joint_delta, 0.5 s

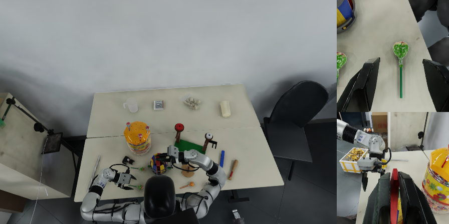R joints -63 -55 7 -26 84 54 30, 230 20 277, 8 98 -18, 100 -8 -1, 7. L joints -15 89 -25 -2 -38 -25 -75, 168 169 61, -16 -73 -66, -96 26 -6, 48. Camera -106 -13 1159, 57 -3 -82, -5 -100 0

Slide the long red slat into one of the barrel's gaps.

R500500500500500500500493 L483493488497490554486501
